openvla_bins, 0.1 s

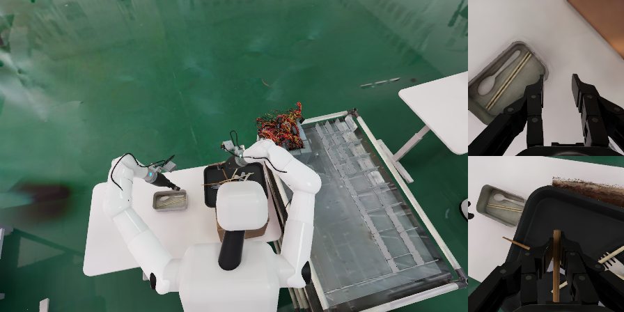R -67 62 1339, -45 21 87, 85 -20 49, 6. L -328 179 1424, 32 35 88, 79 41 -45, 30. Camera 1581, -2 -52 -85

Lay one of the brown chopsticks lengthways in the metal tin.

126 127 128 125 126 133 0 133 124 123 128 130 123 80
